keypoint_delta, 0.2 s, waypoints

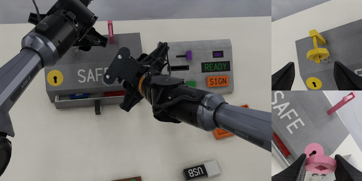R -1 573 432, -25 62 74, 54 -55 64, 36. L -156 519 494, -24 78 57, 93 36 -10, 53. Camera 729, 0 84 55, 100 0 0

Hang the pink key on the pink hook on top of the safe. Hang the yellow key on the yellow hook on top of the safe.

R504498499518479524481519478 L488477470515502498505503504
